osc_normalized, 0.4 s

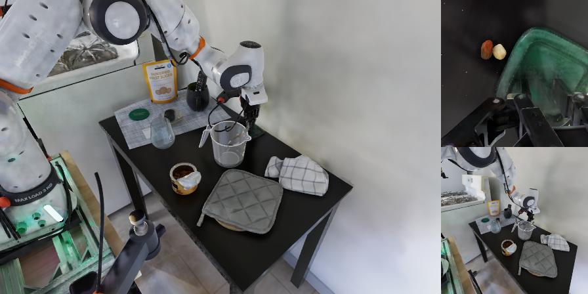R 720 -65 22, 7 -2 -100, 93 36 6, 25. Camera 86 -670 691, 47 59 -66, 78 -63 -1

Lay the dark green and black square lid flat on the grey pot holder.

[0.000, 0.003, 0.000, -0.001, -0.009, -0.008, 0.39]
